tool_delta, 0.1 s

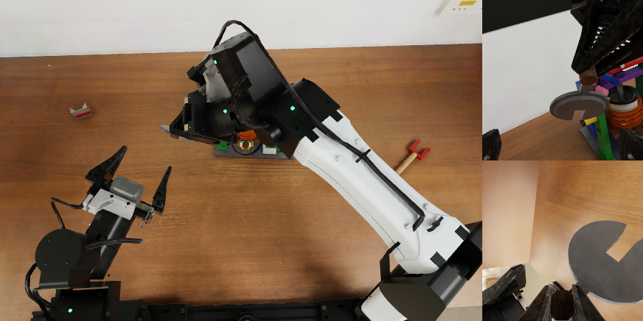R -105 476 251, -81 58 11, 59 78 20, 15. L -163 499 196, 37 -1 93, 90 25 -35, 82. Camera 787, 1 93 37, 100 -1 0

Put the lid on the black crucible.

R485517488491514476485 L490505499498499499501
